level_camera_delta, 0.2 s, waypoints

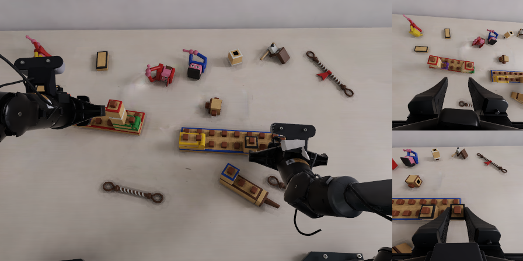R 204 640 304, 7 67 74, 100 -3 -7, 31. L -240 519 325, 10 84 54, 100 -8 -5, 46. Camera 698, 0 88 47, 100 0 0

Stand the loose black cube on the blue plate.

R499501501501500501469 L500492503503500499501
